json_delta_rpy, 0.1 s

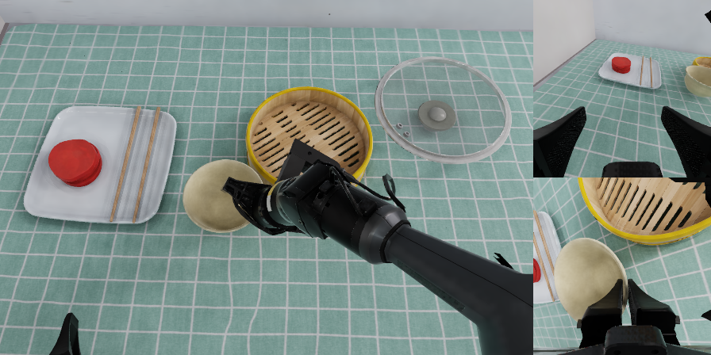R 364 48 76, 36 27 -89, -30 -87 -39, 6. L 167 330 120, 92 14 -37, 18 -98 9, 100. Camera 86 29 683, 48 1 -88, 2 -100 0

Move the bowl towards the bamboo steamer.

{"right": {"position": {"x": 3.0, "y": 2.9, "z": -1.4}, "grip": 0.00}}
